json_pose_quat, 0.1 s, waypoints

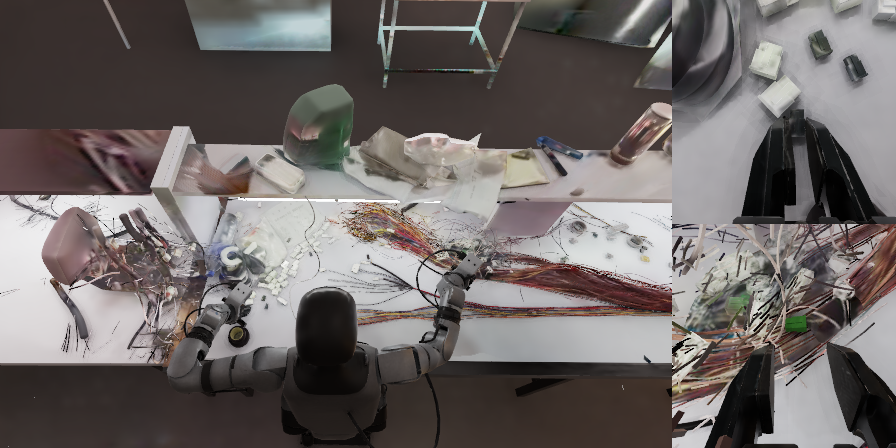R 342 -435 56, 57 -59 -57, -71 -70 1, 36. L 225 274 12, 43 -29 -86, -54 -84 1, 11. Camera -174 0 1085, 56 0 -83, 1 -100 1
{"right": {"position": [0.342, -0.435, 0.056], "rotation": [0.185, 0.818, -0.340, 0.425], "gripper": 0.036}, "left": {"position": [0.225, 0.274, 0.012], "rotation": [0.080, 0.925, -0.271, 0.256], "gripper": 0.011}}

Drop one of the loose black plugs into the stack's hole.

{"right": {"position": [0.343, -0.436, 0.056], "rotation": [0.182, 0.819, -0.339, 0.425], "gripper": 0.035}, "left": {"position": [0.224, 0.274, 0.024], "rotation": [0.077, 0.925, -0.272, 0.254], "gripper": 0.000}}
